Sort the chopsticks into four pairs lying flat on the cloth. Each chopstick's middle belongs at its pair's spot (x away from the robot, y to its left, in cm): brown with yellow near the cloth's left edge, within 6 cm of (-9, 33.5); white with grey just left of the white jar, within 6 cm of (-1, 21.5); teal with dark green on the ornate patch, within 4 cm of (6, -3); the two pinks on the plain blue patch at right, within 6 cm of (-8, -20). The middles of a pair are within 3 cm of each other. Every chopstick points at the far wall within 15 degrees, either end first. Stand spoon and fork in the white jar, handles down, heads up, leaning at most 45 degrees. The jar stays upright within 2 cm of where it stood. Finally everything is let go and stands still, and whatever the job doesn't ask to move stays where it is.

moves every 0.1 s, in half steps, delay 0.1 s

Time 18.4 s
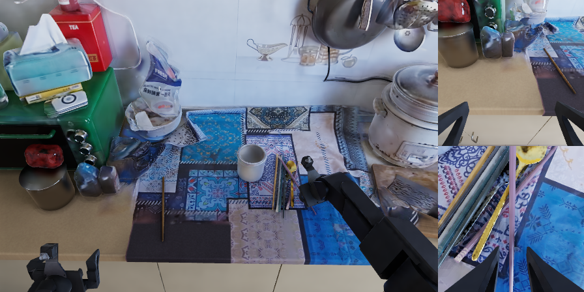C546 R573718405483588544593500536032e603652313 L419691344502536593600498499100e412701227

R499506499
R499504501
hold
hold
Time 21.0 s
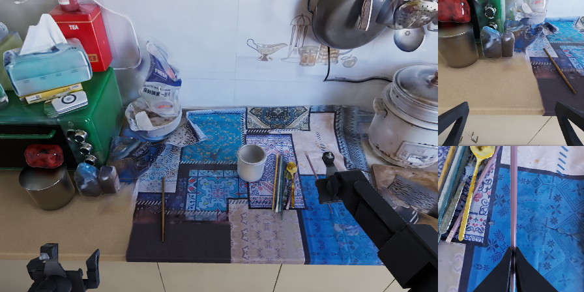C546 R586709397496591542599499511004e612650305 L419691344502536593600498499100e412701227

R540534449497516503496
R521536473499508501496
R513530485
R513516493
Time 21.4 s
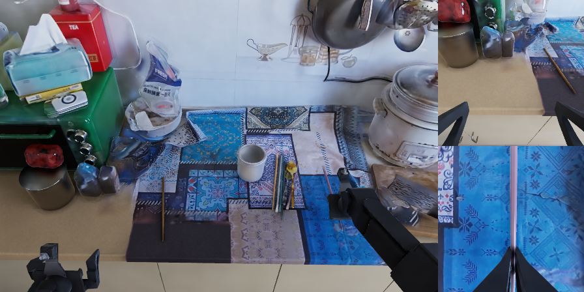C546 R593716389500591540600500501004e617652298 L419691344502536593600498499100e412701227

R513514493
R513514490
R513512490
R511512492
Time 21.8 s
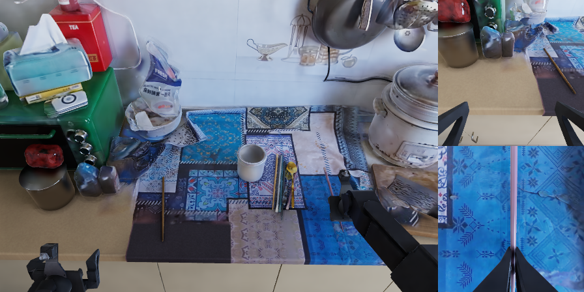C546 R594717389500591541600500500004e617653298 L419691344502536593600498499100e412701227

R510512493
R510512493
R507512493
R504510493499500501514
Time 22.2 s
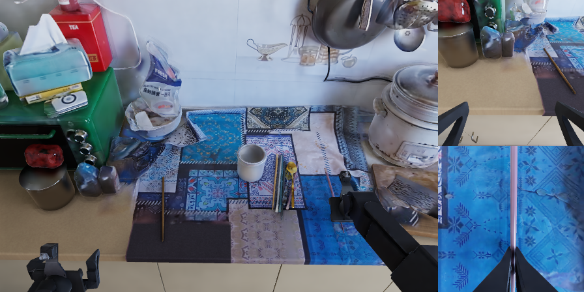C546 R595718389501591541600500500004e617653298 L419691344502536593600498499100e412701227

R503510492499500501510
R503508494499502501508
R503506494
R503506494
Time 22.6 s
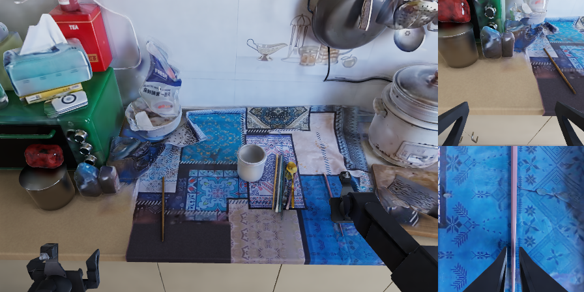C546 R595719389500591541600500500014e617653298 L419691344502536593600498499100e412701227

R501506496
R501504496
hold
hold
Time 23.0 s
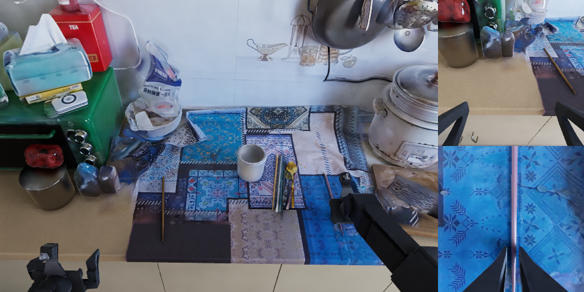C546 R595719388500592540600500500014e617654297 L419691344502536593600498499100e412701227

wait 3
R501488504
R501478510
R501452521501500499486
R501430533504500499486
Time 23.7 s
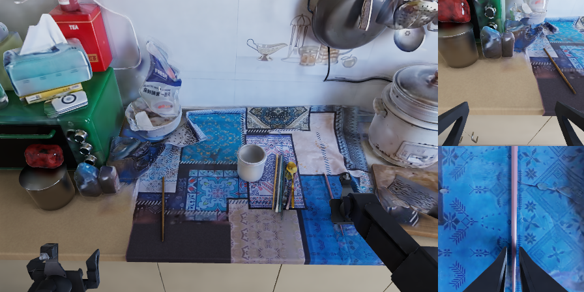C546 R595719387500592538600500500009e617653298 L419691344502536593600498499100e412701227

R491428537506492497500
R483448525501484496500
R465474513496470493500
R449480511493458487500
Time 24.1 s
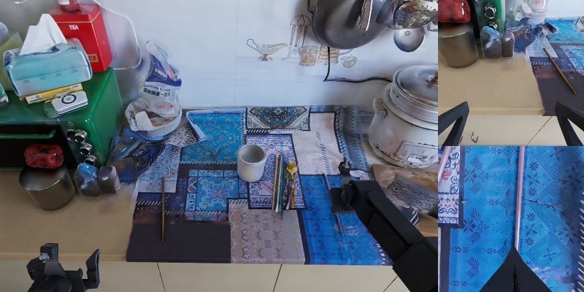C546 R592711391497593537600500507000e616650300 L419691344502536593600498499100e412701227

R436482512490450487500
R428482515490446487500
R432484514492446486500
R435484511489446486500
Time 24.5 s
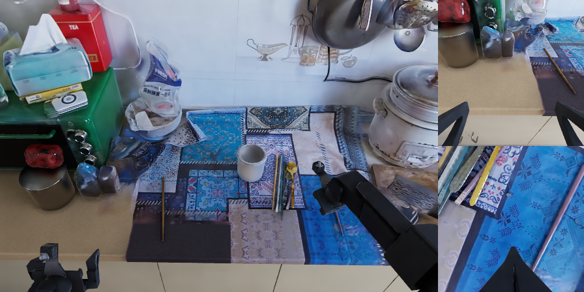C546 R579710390492596527590496543000e612646306 L419691344502536593600498499100e412701227

R436484512489446486500
R435484517492448486500
R435484514490448484500
R436486512490446484500
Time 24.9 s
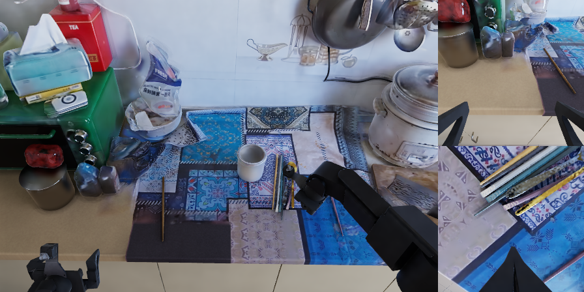C546 R565710389491599514565496575000e604643315 L419691344502536593600498499100e412701227

R438486514490448484500
R441488514490450484500
R450494515493456487500
R459498515494464489500
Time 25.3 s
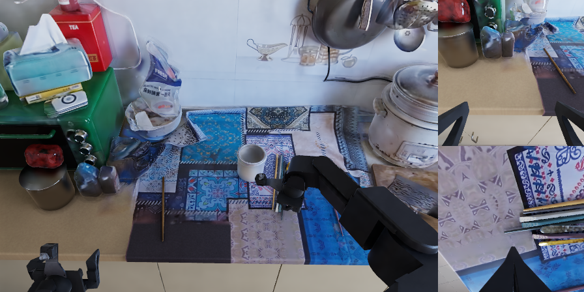C546 R552711388496600502531500595000e592640325 L419691344502536593600498499100e412701227

R483510514499482490500
R498518516501494493500
R507514510e482490510
R507512507
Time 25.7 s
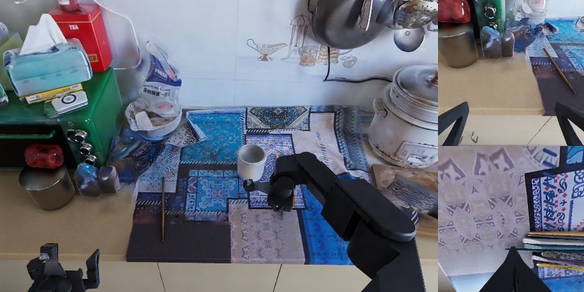C546 R547714389499600499519501598000e583639330 L419691344502536593600498499100e412701227

R503500509
R497488511
R499486510
R500486511
